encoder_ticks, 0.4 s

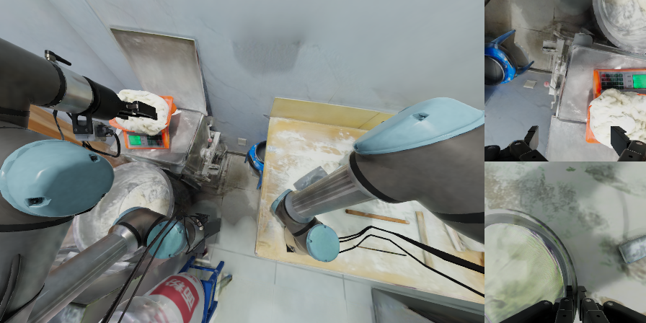R joints 38 -77 116 -139 -96 -62, 420 -637 88, 3 -20 -98, -16 97 -21, 8. L joints 73 -127 113 -102 -82 -15, 363 338 412, 46 0 -89, -1 100 0, 87. Camera 70 14 754, 39 1 -92, 2 -100 0
2484,1168,3365,465,957,1347,8,2881,598,3330,889,1113,1874,87

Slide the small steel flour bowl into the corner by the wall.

2503,1160,3371,468,954,1368,0,2881,598,3330,889,1113,1874,88
